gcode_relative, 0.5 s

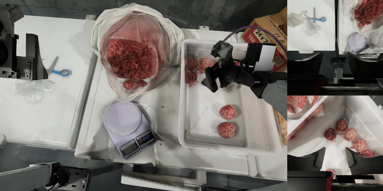R 444 -207 104, 50 54 -68, 75 -66 4, 73. L 273 349 310, 47 -2 -88, -1 -100 2, 87. Camera 93 18 691, 37 5 -93, 13 -99 0

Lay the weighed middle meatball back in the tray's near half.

T1 G91 G1 X11.1 Y11.4 Z-2.6 A0.6 B0.0 C4.2 S72.7
